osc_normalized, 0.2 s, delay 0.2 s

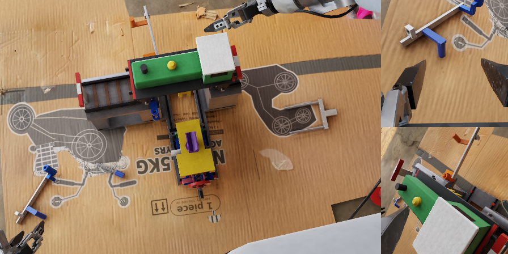R 576 -98 314, 17 72 -67, 51 -64 -57, 100. L 248 433 92, 59 -20 -78, 16 -92 36, 62. Camera 110 65 1206, 26 -6 -96, -22 -98 0

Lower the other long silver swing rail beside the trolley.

[0.000, 0.000, 0.000, 0.000, 0.000, 0.000, -1.00, -0.025, 0.013, -0.017, 0.001, -0.009, 0.017, -0.23]
